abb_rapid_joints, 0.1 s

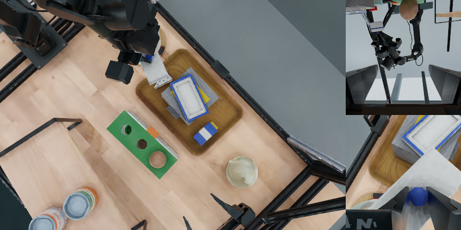R joints 33 87 72 -45 4 5, -194 -137 185, -22 45 -87, 90 44 1, 17. L joints -9 0 2 -3 -4 6, -31 219 195, -11 -99 -3, 99 -11 11, 80. Camera -113 39 732, -4 -5 -100, -73 69 0
T_ROB_R: MoveAbsJ [32.9,86.7,71.6,-45.3,3.6,5.4], vmax, fine, tool0;
T_ROB_R: g_MoveTo 17.0;
T_ROB_L: MoveAbsJ [-8.7,0.4,1.6,-2.6,-4.0,6.4], vmax, fine, tool0;
T_ROB_L: g_MoveTo 79.8;

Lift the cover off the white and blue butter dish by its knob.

T_ROB_R: MoveAbsJ [35.0,82.6,68.1,-46.4,4.9,7.6], vmax, fine, tool0;
T_ROB_R: g_MoveTo 0.0;
